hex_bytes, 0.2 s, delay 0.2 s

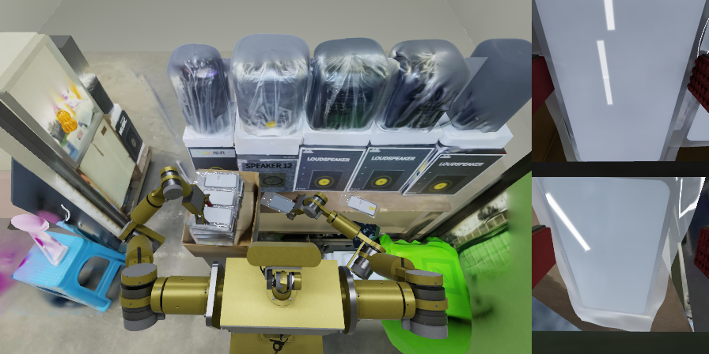R 112 1402 672, -32 90 29, -44 14 -89, 80. L -282 1156 526, 22 97 -1, 9 -1 100, 78. Camera 1432, -2 85 53, 100 2 0

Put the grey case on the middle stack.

80D7BD88279A81C7FD00C8008008008008008003AE
